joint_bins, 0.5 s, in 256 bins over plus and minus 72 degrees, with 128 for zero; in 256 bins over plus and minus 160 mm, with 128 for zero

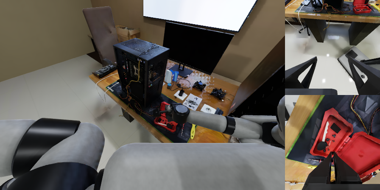R joints -24 45 -67 -124 -54 67 -71, 408 -118 61, 16 -9 -98, 99 2 16, 5. L joints 23 117 -55 -105 46 -64 -6, 200 397 87, 63 -48 -61, -61 -80 0, 89. Torso joints 658. Base. Camera 62 61 634, 70 0 -72, 0 -100 0

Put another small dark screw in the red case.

130 113 127 147 129 127 135 0 128 128 128 128 128 128 128 255 128 128 128 128
